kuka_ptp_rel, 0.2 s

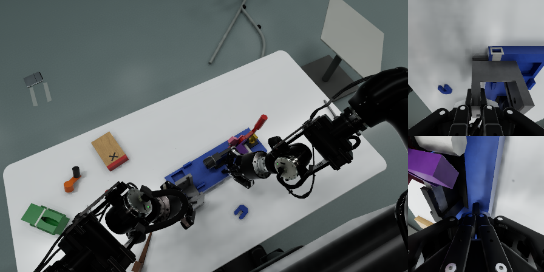R joints 81 -12 -28 95 60 -27 17, 357 -23 37, 41 39 -83, -88 -9 -47, 0. L joints -74 44 11 -98 -59 21 26, 307 121 87, 4 -50 -86, 100 9 0, 14. Camera 136 167 847, 40 -20 -89, -45 -89 0

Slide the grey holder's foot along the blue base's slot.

L: PTP_REL {A1 -0.13, A2 -0.35, A3 -0.02, A4 0.97, A5 0.04, A6 -0.26, A7 0.66}
L: GRIP(0.0)
